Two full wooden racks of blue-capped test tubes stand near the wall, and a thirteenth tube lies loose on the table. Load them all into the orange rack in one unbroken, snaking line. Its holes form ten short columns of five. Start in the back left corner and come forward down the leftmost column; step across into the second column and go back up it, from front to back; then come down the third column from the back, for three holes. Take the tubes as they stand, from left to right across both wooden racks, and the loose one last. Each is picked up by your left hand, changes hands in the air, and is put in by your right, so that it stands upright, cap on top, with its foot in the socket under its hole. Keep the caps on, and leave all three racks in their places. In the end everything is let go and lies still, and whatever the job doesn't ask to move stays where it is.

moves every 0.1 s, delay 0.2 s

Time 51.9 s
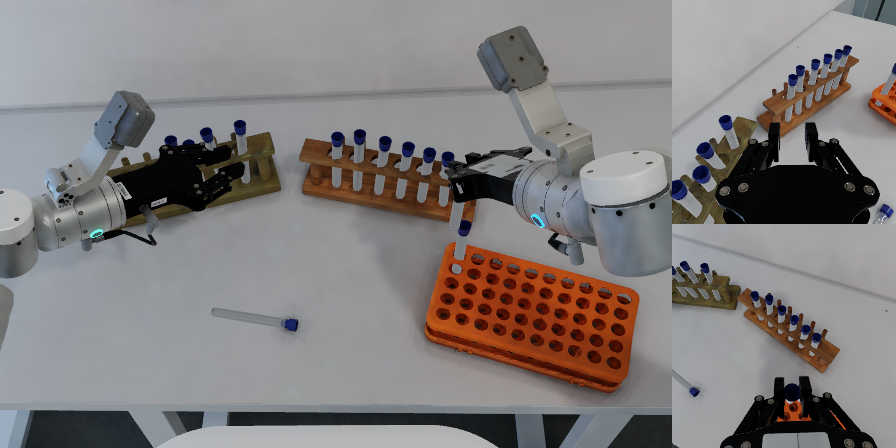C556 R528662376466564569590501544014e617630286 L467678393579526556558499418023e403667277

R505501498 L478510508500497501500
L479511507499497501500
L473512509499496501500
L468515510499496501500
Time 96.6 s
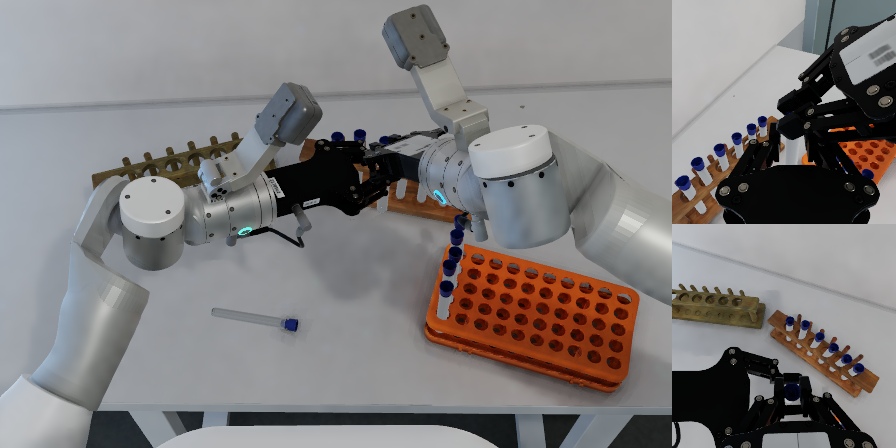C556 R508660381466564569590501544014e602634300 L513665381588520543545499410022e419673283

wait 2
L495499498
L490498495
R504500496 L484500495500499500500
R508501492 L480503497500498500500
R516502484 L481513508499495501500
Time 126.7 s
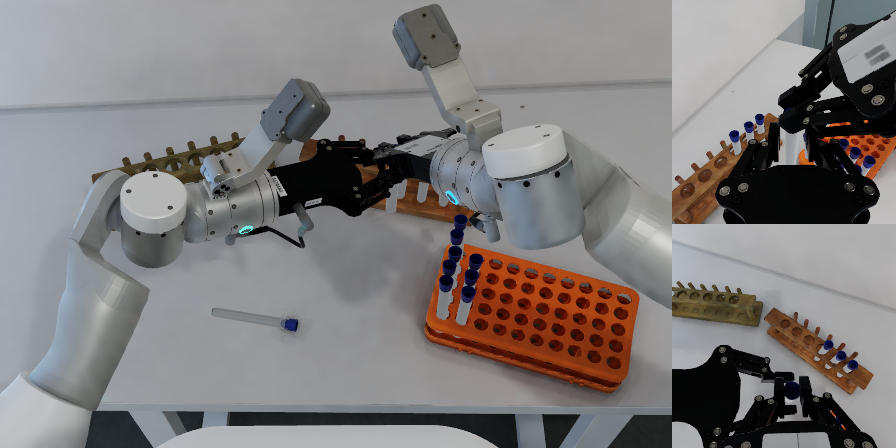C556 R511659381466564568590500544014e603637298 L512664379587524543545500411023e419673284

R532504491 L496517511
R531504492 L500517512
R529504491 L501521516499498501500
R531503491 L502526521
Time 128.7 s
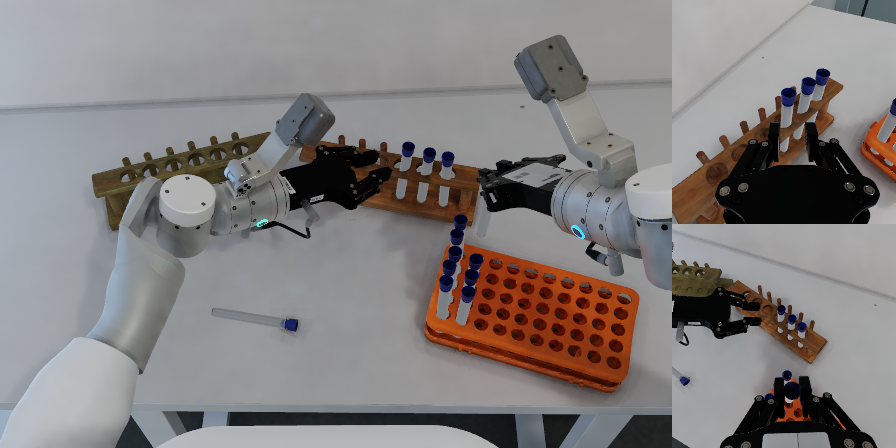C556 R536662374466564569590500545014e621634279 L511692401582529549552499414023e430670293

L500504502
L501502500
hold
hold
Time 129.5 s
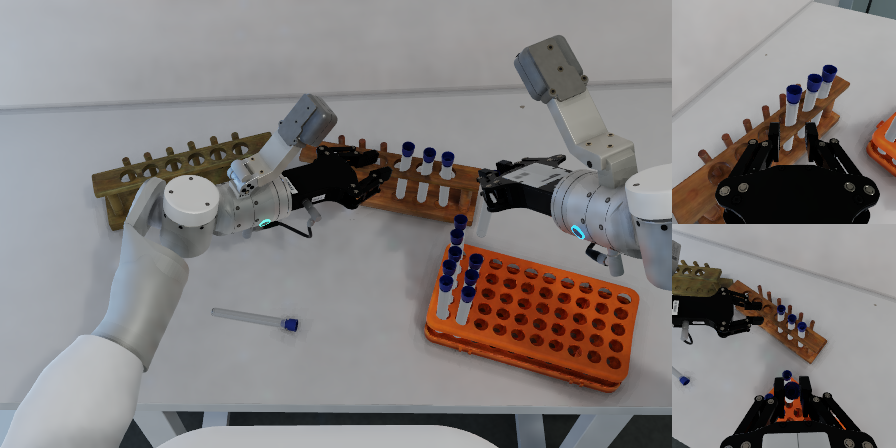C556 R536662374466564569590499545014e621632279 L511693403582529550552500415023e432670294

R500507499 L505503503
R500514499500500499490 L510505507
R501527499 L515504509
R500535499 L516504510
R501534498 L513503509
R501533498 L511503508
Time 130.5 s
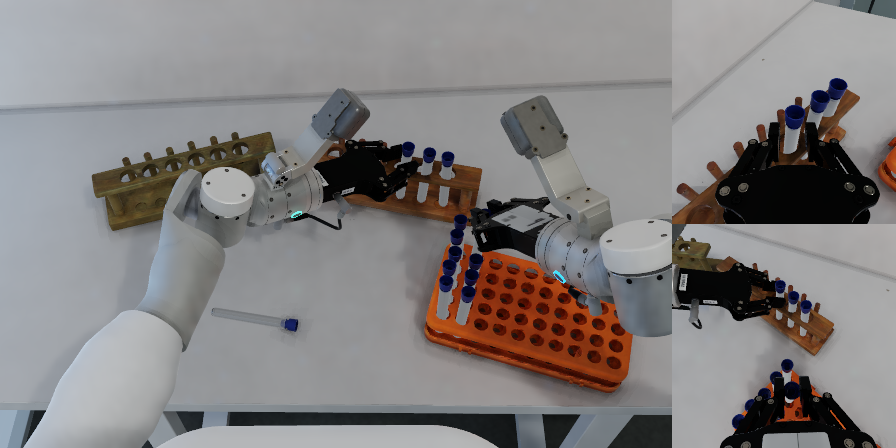C556 R536681374466564569589499545014e621637277 L520697408582530549552500414018e441666299

R500525499 L500500501500500500490
R501520500 L499494500500500500490
R501517499 L497489498
R501510499499500499514 L497476499
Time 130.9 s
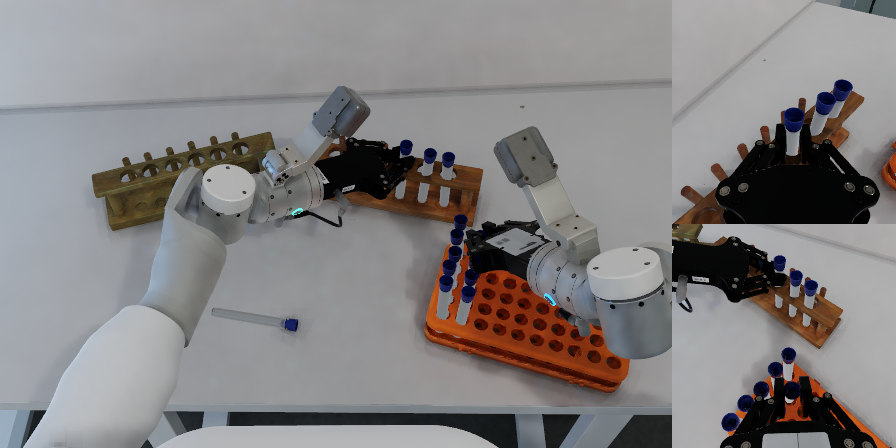C556 R536690373466564569589499545014e620640276 L520697409582530549552500414012e441665300

R501505500499500499506 L498468500
Re498506499 L500476501
R500495501e499504499 L500475502
R500491500 L499470502e490493504
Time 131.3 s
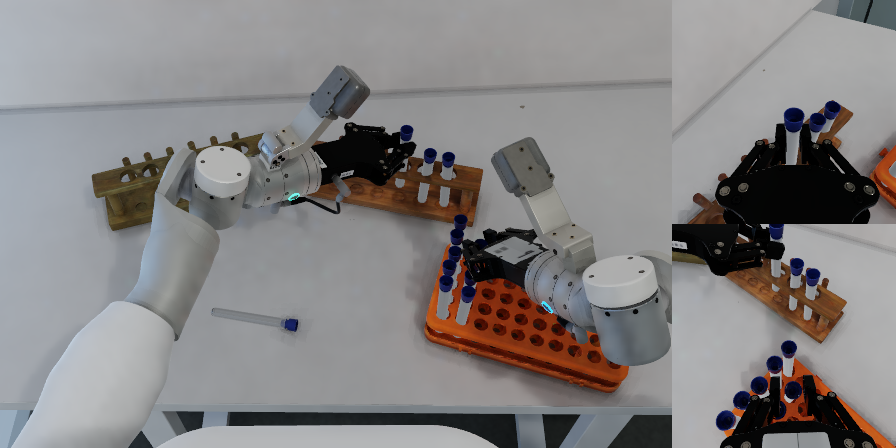C556 R536693373467565569589498545021e620641276 L520688408582530549551500414012e438665300

R500491500 L499471503e491493504
R497477501501501500506 L499470501
R494463501500501500506 L499462499
R486458502 L498464492
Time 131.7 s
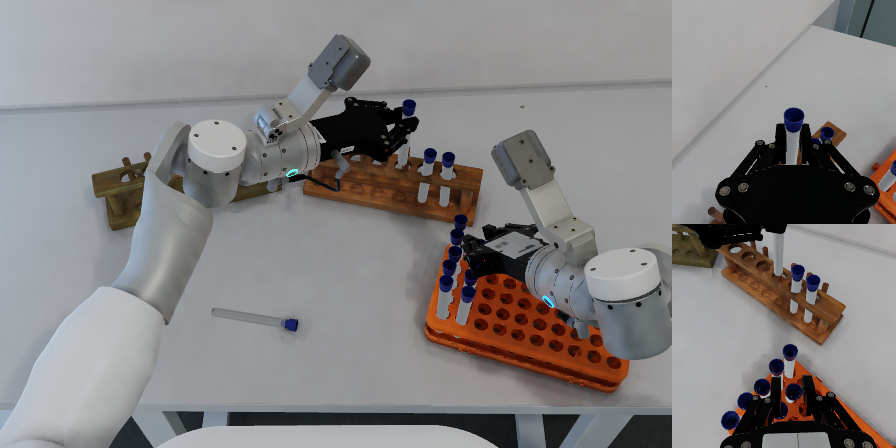C556 R536690373467565568589499545021e620641277 L520678408582530549551499414012e436663301

R481463503 L496478485502501499490
R478467501 L495489480
R486479501 L496495488
R486479501 L495498482500502499490
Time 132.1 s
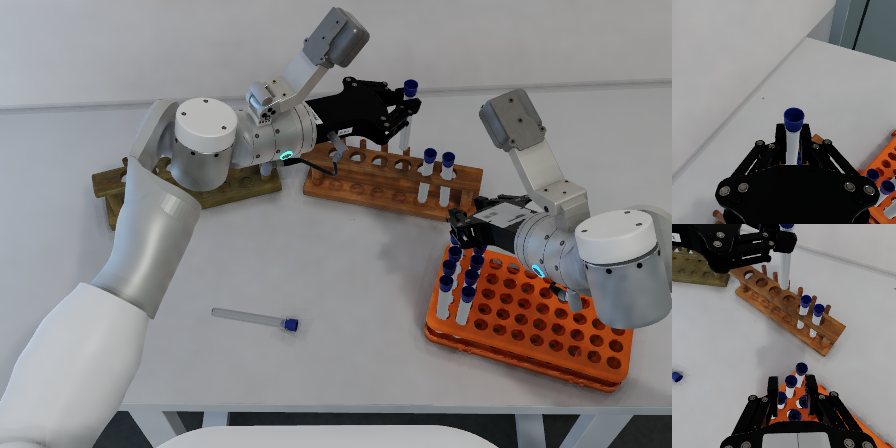C556 R530676373467566568590499544025e618640281 L519666404583529548551500414012e432663300

R483475501500500501500 L494500472500503498490
R479468502 L492502469
R488479502 L495503479500501500490
R490483502 L496501483500502500490
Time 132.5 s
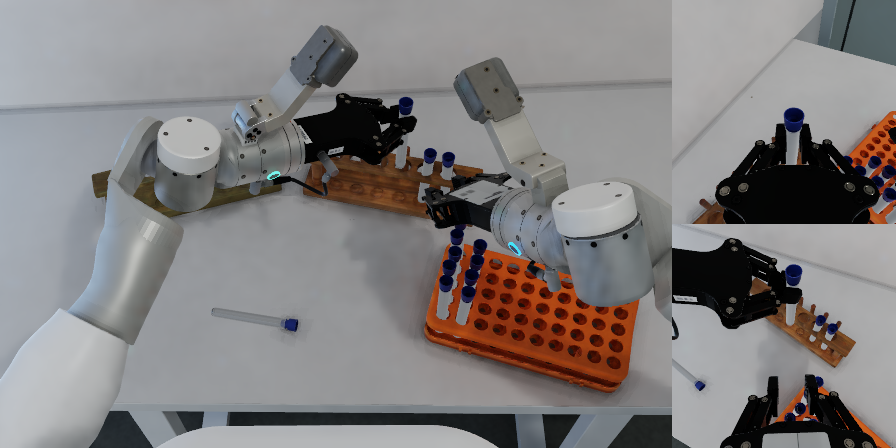C556 R523666373466565568590500544025e614639287 L517665395584527546548500412012e427666295

R491484502 L496500483
R490483502 L495501484500501499490
R492486503 L496501487
R494489502 L497501490
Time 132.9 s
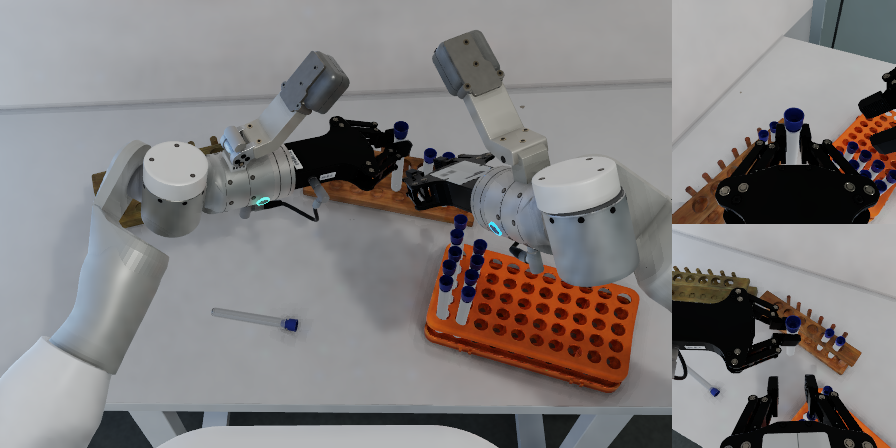C556 R518659373466565568589500545025e610638292 L516665387586527544546499411012e423669291

R495491502 L498500492500501500490
R498495502 L498500495
R498495501 L498500496
R498494501 L498500494
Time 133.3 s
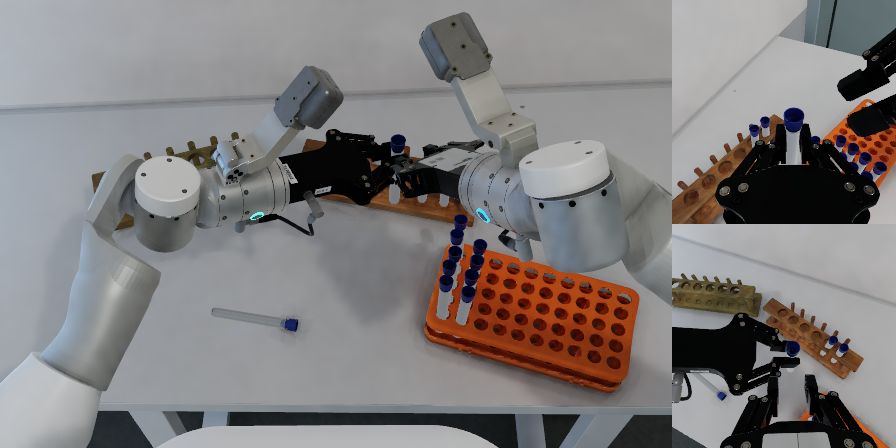C556 R516655373466565568589500545025e608636295 L515665383586526543545499411012e421671288

R497493502 L497501494
R497493502 L497501494500500499490
R498495502e500491503 L498501496
R499498502e502492501 L499501498
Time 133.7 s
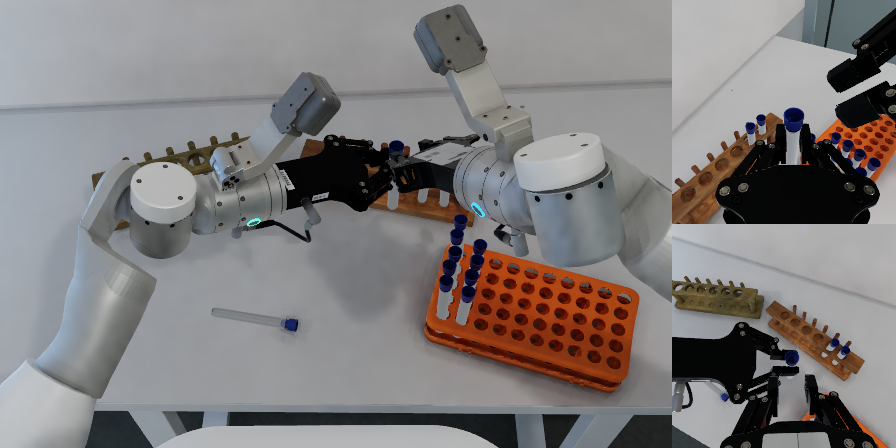C556 R514653373466565568589500545025e607635296 L515665381587526543544499410012e420671286

R502500502
hold
hold
hold
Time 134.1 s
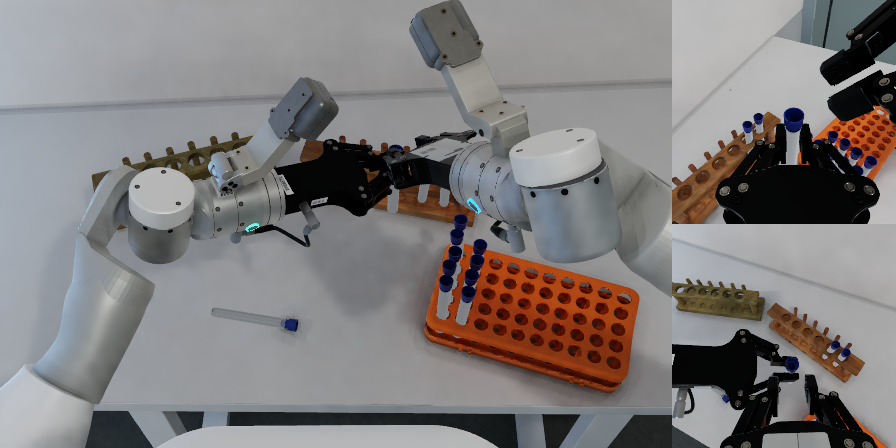C556 R514652373466564568590500545025e606633297 L514665380587526543544499410012e420672286

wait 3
R498505504
R496510508 L501500500
R493516511
R492518513
R493516511
R494513509
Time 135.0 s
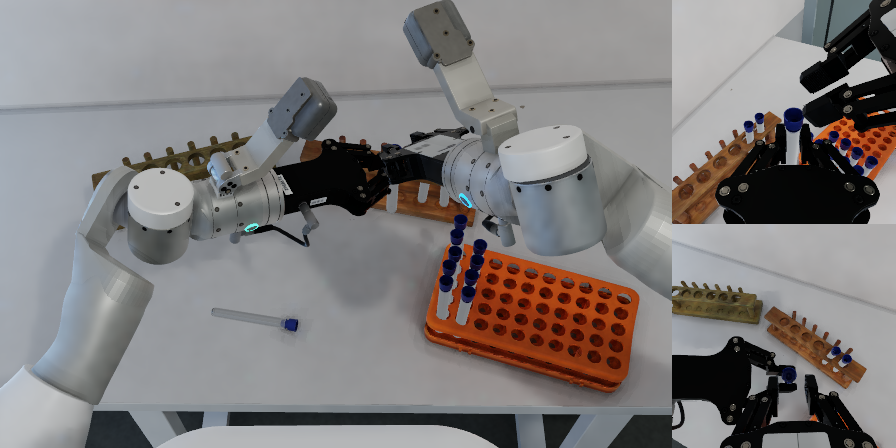C556 R512655378466564569590500544025e605635298 L514665380587526543545499410012e419672285

R496507505500500501475
R499504501500500501475
R500502500499500500487
R500502499499500500487
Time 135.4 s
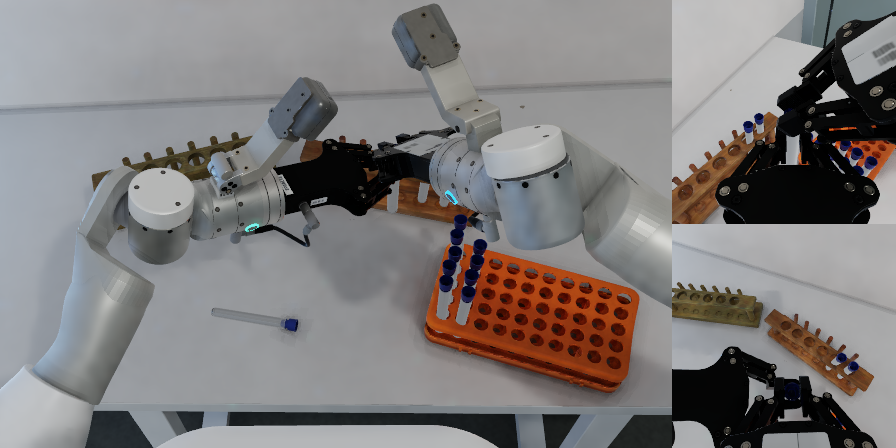C556 R510659381466564569590500545014e603636299 L514665380587526543544499410012e420672285

R500501500500500500487
hold
hold
L500500500501500500514
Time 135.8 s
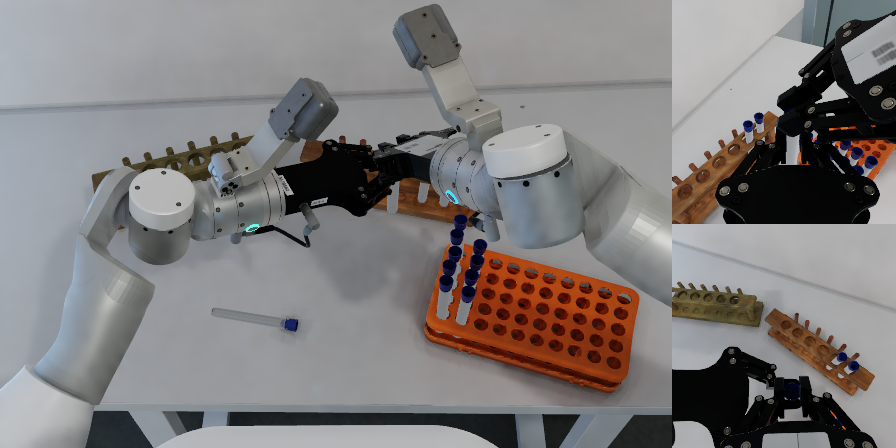C556 R511659381465564568590501545014e603636299 L514665380587526543545499410012e420672285

L500500500501500500513
L500500500500500500510
hold
hold
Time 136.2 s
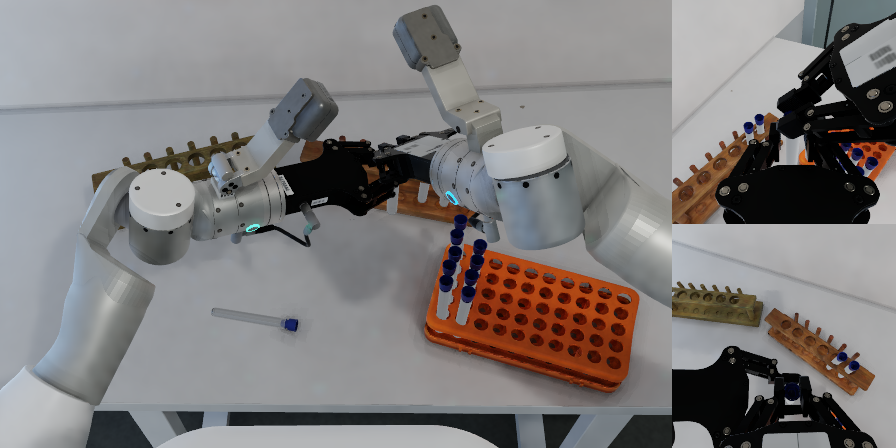C556 R511659381465564568590501545014e603637299 L515665380587525543544500410022e420672285

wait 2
L495499498
L490498495
R507500499 L486499495
R514501499 L484501495
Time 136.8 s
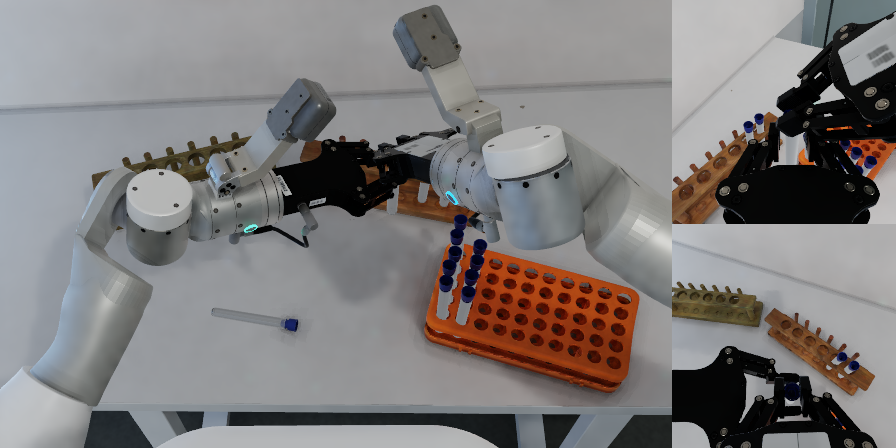C556 R511659381466564568590501544014e603636298 L514665380587525543544500410023e419672285

R526502499 L492508502
R533503498 L500514509500499501500
R533503499500501499490 L503516510499498501500
R533503499 L505519515
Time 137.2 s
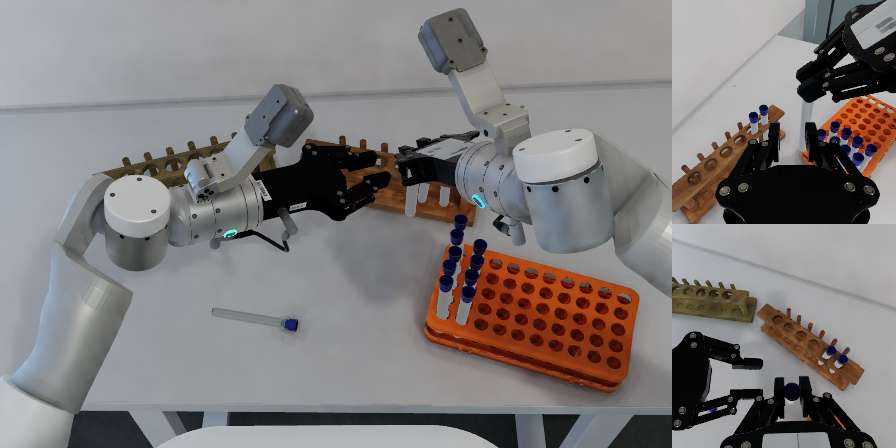C556 R518660380465564568589501545014e608636294 L509666380587525543545500411023e416672283

R534502498 L508525520499498501500
R533503499501500499490 L508525519
R522502499 L508523519500498501500
R514502498 L508526520500497501500
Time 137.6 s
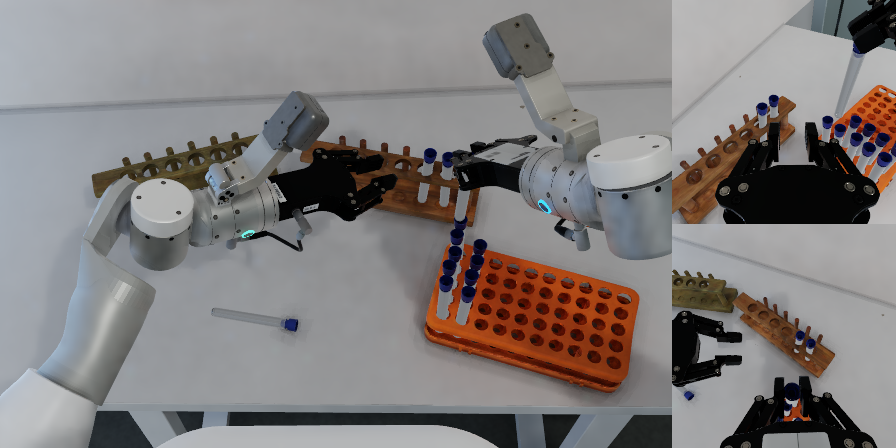C556 R531661379466564569590500545014e616634286 L512675386585527545547499412023e421672285

R511501499 L508525518
R507500499 L505515511
R503500500 L504511510499499501500
L504511510
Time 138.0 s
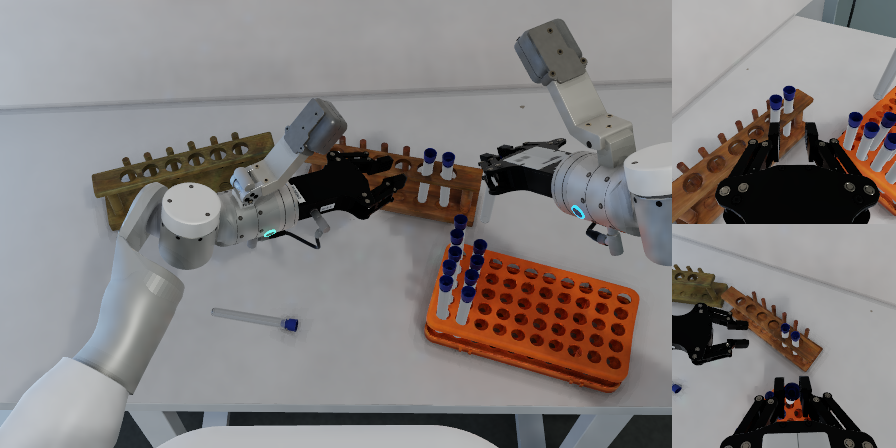C556 R537662379466564569589499545014e620633281 L515685393583528548550500413023e426672289

L504511510500499500500
L503510508
L503508506500499501500
L502506505
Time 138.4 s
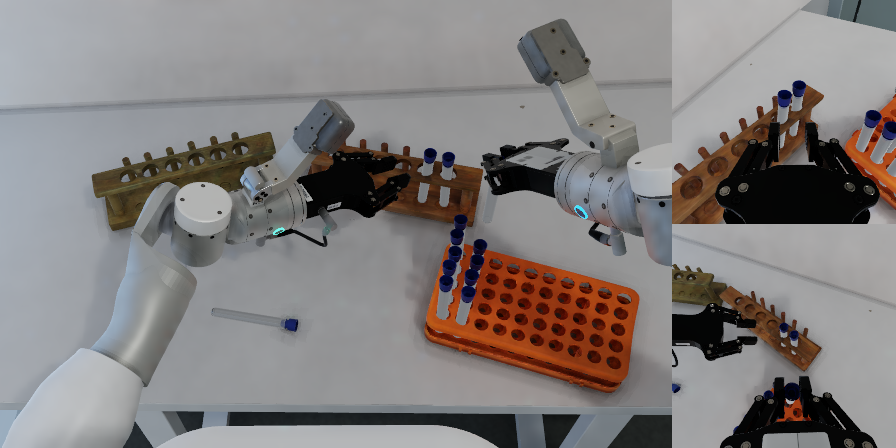C556 R538662379466564569589499545014e620633281 L516689397583528548551499414023e430672291

L501503504
L501503504
L502504504
Re501494501 L502505504500499500500
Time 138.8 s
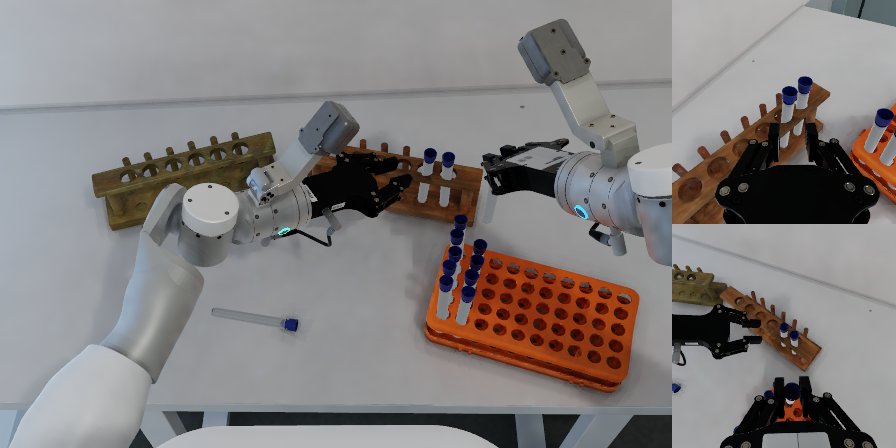C556 R538662379466564569589499545014e620632281 L517692399582529549551500414023e431671292

Re501494501 L501505504
L501503502
hold
hold
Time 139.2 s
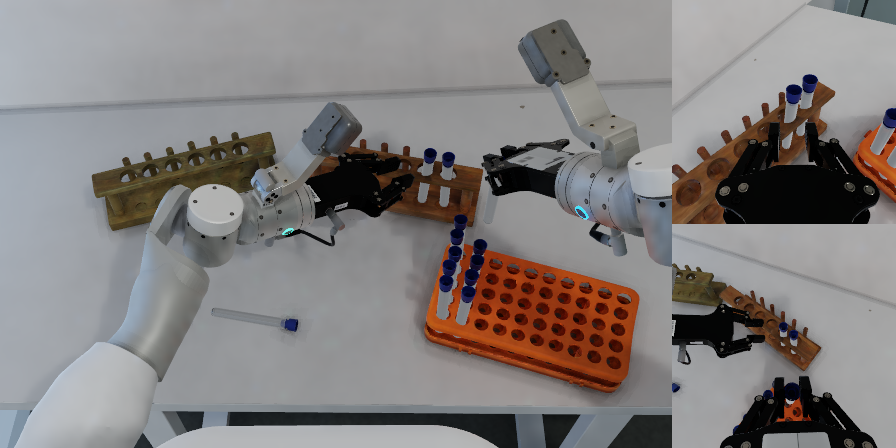C556 R538662379466564569589499545014e620631281 L518694400582529550552500415023e433671292

hold
hold
hold
hold
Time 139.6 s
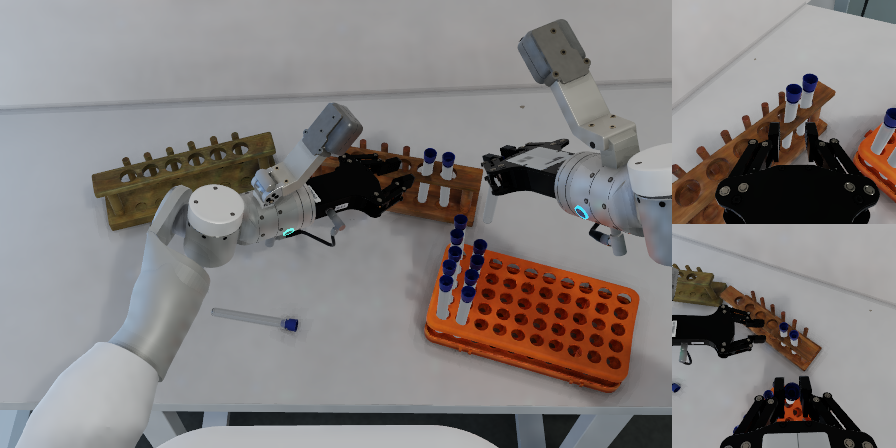C556 R538662379466564569589499545014e620631281 L518694400582529550552500415023e433671293

R500506500 L505501504
R500513500 L510503507
R500527499 L515504509
R500536499 L516505510
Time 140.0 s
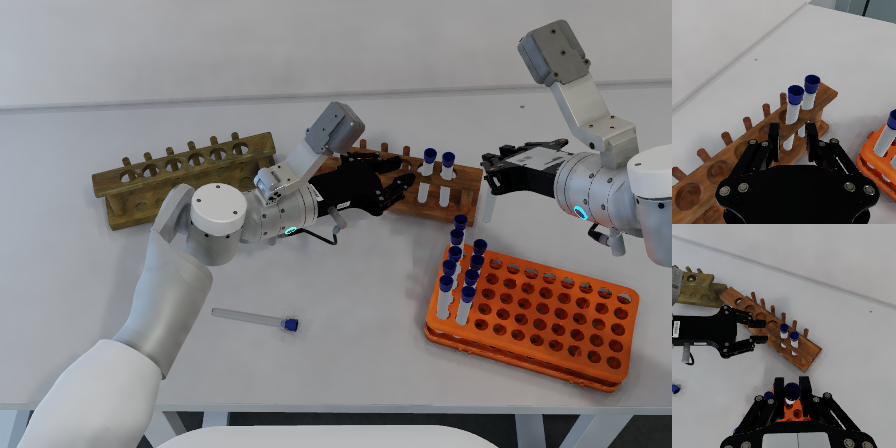C556 R538663379466564569589499545014e620632281 L519694401582529550552500415023e434670294

R500534498 L513504508
R500532498 L511504506
R499533498 L511504507
R499534497 L506502506499500500477
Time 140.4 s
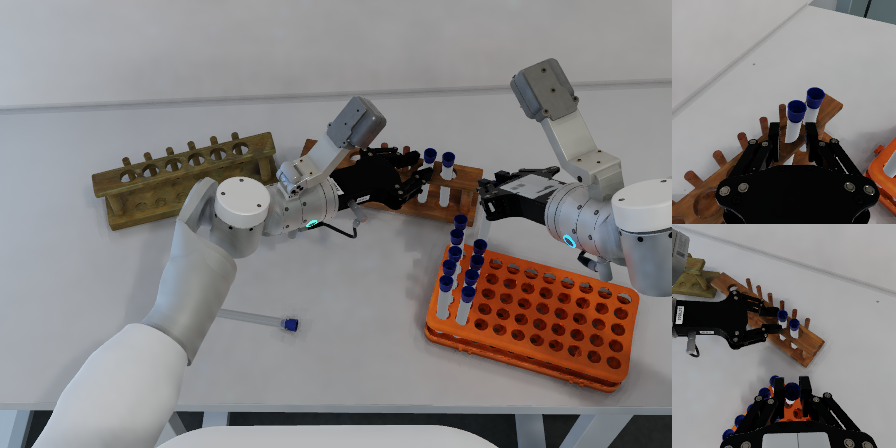C556 R538674379466563570590499545014e620635280 L524696404582529550552500415023e440668297

R499531497 L500500505499500500477
R499527498 L498500502500500500489
R499524498 L500500500500500500489
R499519498 L500494499500500500489
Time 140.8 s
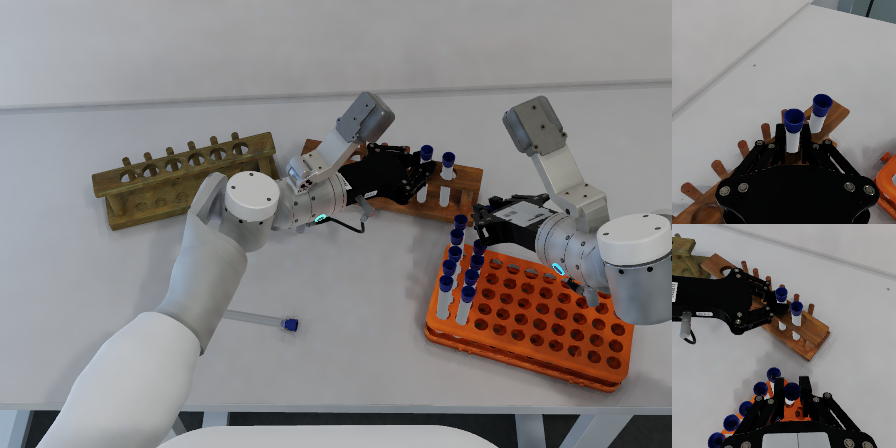C556 R538686379466564569589499545014e620638279 L526697406582529550552500415012e443666299

R499516498e498510497 L499489499
R500510499499500501514e498508498 L499477499e487496502
R500504499499500501506 L498468499e486494503
L498477500
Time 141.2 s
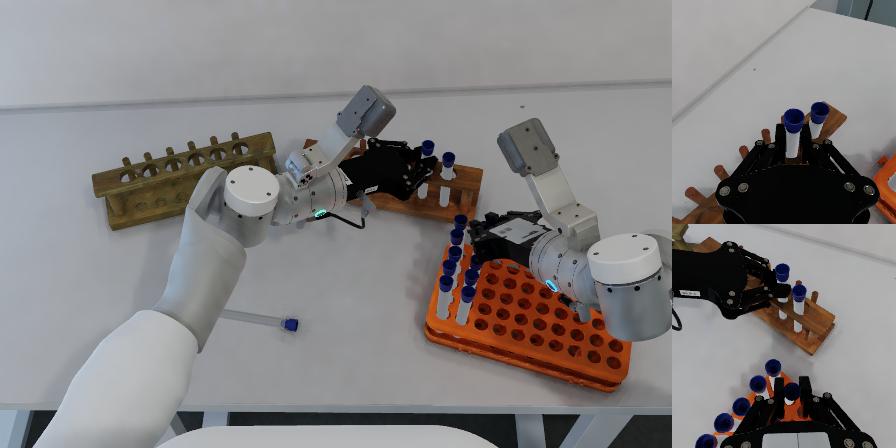C556 R538693379466564569589499545015e619641278 L526693406582529550552499415012e442666299

R500495499 L499476501
R500489499 L499470500
R499489500 L500471501
R494475500501500500506 L499469500
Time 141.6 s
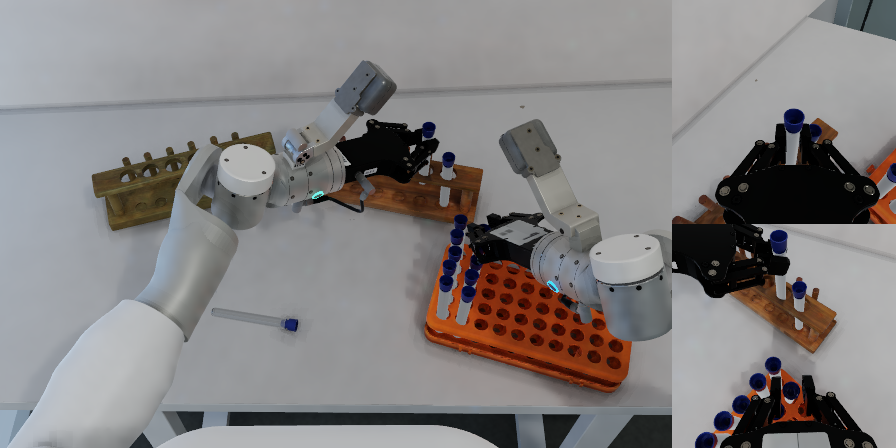C556 R538693379466564568589500545020e619641278 L526684406581530550552499415012e438664300

R490461498500500500506 L499462499
R483457498 L496464493501501499490
R478464496 L493478486501502500490
R476469494 L490490482
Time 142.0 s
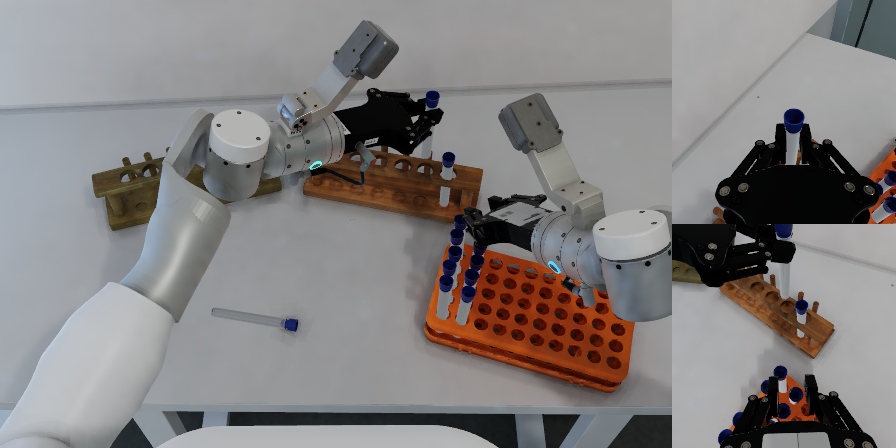C556 R536682378466565568590500544025e619639280 L526670405582530549552499415012e436662301

R484478497 L494493487500501500490
R484478497 L491498483500502499490
R481474495 L488501474500503499490
R476468495e484502517 L485503471500503500490
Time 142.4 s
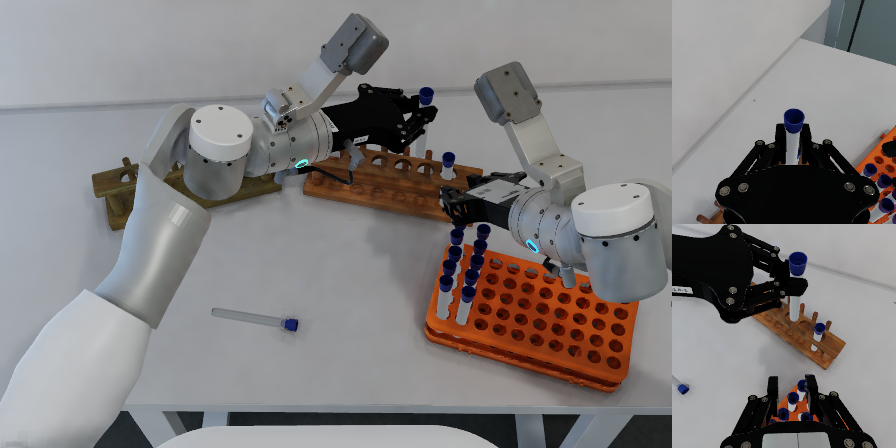C556 R529672377466565568590500544025e616638284 L523665399583529548550500413012e431663299

R484478497e488503512 L490502479
R485482497 L492501483499501500490
R487483497 L493501483499502500490
R487482497 L492501485
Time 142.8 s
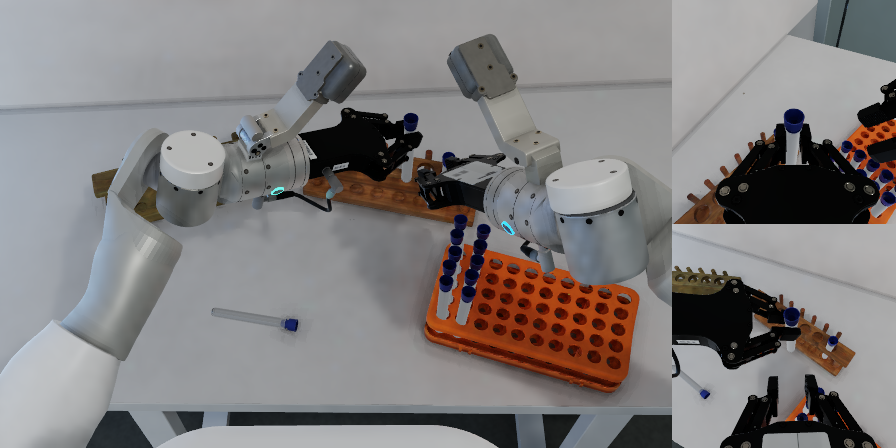C556 R522662375466565568590500544025e612638290 L519665390584529545547500412012e424667294

R490485498 L493501487
R491488498 L495501489
R493490498 L496501492500501500490
R496494499 L497501495
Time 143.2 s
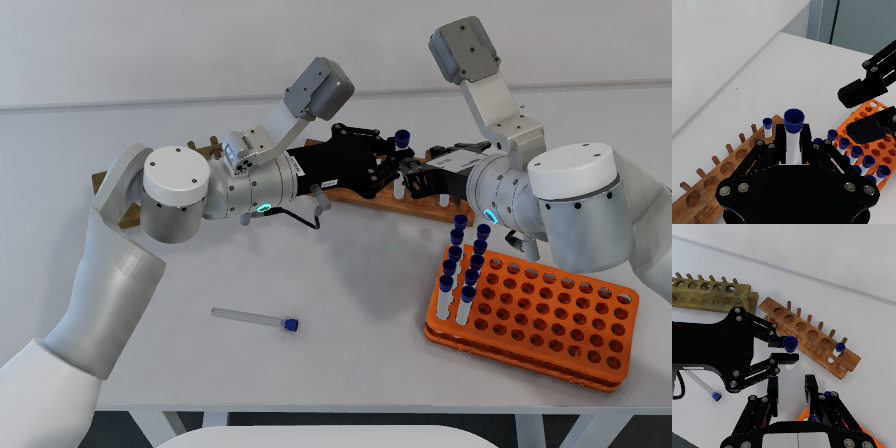C556 R517657374466564568590500544025e609637293 L516665384585529544546500411012e420668290

R496495500 L497500496
R496494499 L497500494
R496493499e499490505 L497501493
R495493499e499489505 L497501493
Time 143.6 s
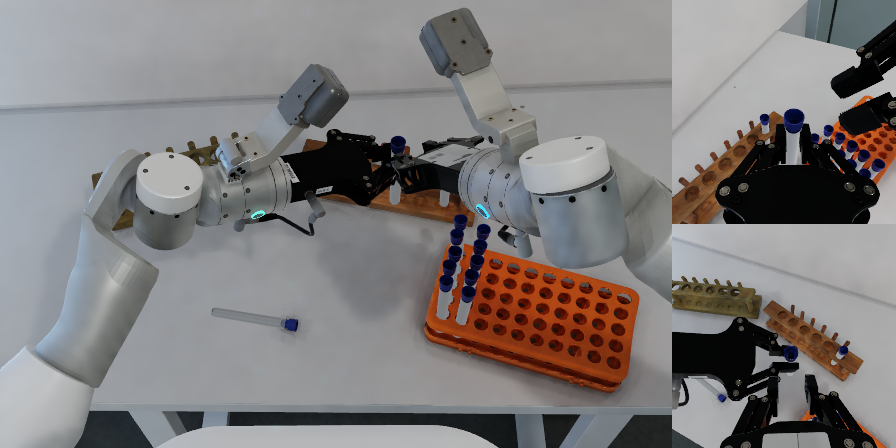C556 R515654374466564568589500545025e607636295 L515665383585529543545500411012e419669289

R497495500 L497501495500501500490
R499498500 L498501498
hold
hold
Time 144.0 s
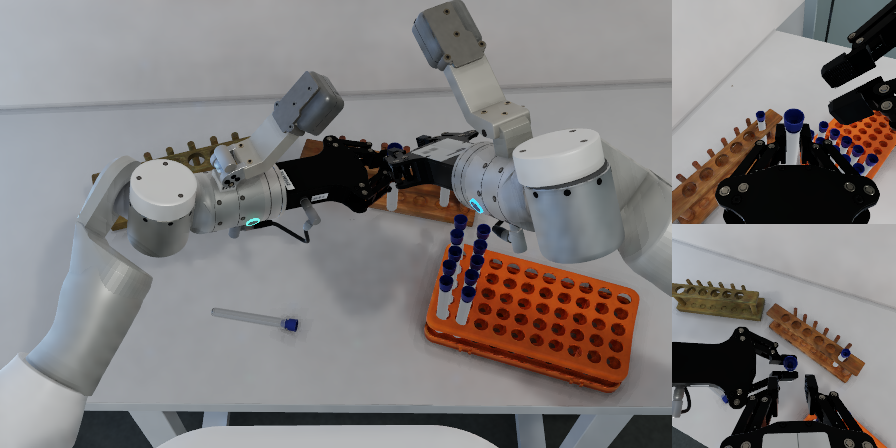C556 R514652374465564569589500545025e607633296 L514665381586529543544500410012e417669287

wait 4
R497504504
R495509508
R494514512
R493517514
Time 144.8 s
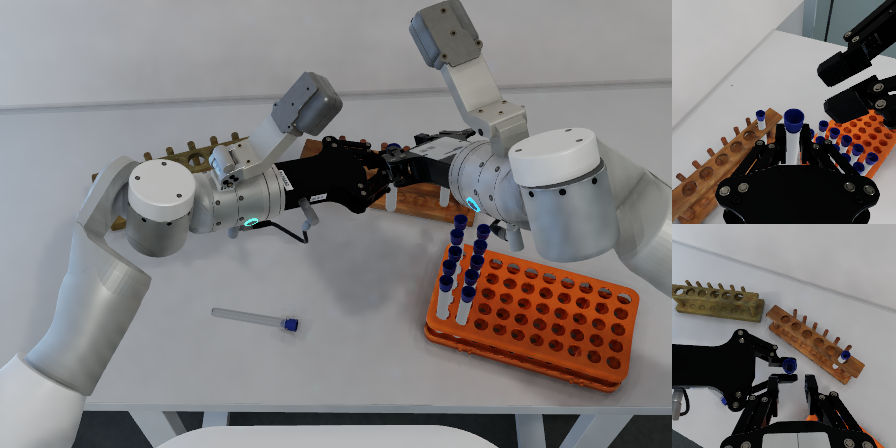C556 R513652375466564569589500545025e606634297 L514665380586529542544500410012e417669287

R493516513
R495513510
R498508505499500500475
R500504502499501500475
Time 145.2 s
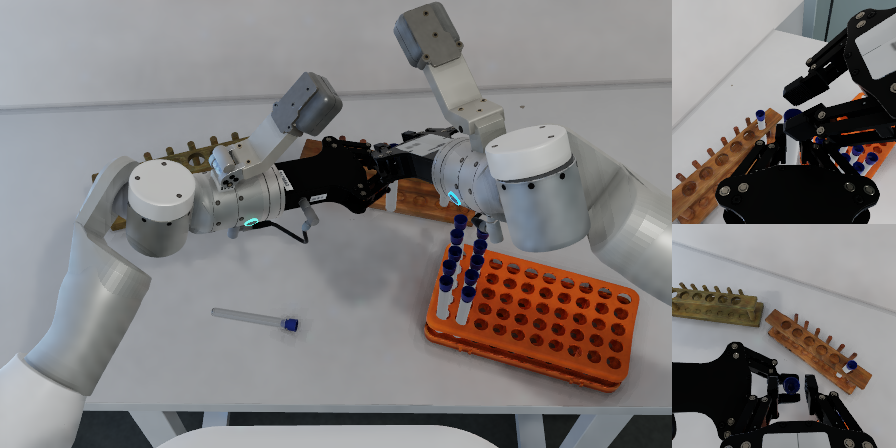C556 R511658380466564569589500545025e603636299 L514665380586529542544500410012e417669287

R500502500499500500487
R500501500500500500487
R500501500500500500487
hold
